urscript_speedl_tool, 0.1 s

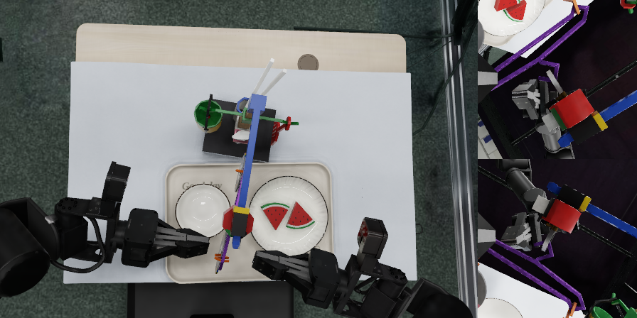R 91 632 -134, -96 6 27, 18 87 46, 0. L -15 648 -108, 98 12 -16, 1 -81 -58, 0. Camera 867, 8 100 6, 100 -8 0

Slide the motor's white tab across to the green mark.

speedl(in_tool([0.094, -0.093, 0.026, -0.14, -0.25, 0.91]), a=5) # right
rq_move(255) # right
speedl(in_tool([0.077, 0.093, 0.000, 0.11, 0.01, -0.85]), a=5) # left
rq_move(255) # left
